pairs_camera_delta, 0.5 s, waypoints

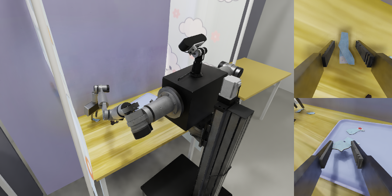R -23 79 1479, -82 18 55, 40 -51 76, 33. L -418 153 1399, -23 70 67, 55 -48 69, 39. Camera 940, 0 -83 -56

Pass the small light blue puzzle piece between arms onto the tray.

R: position x=+1 y=+14 z=+9 rotation rx=+0.0 ry=-0.2 rz=-0.9 grip=-11 | L: position x=-1 y=+8 z=+3 grip=-5
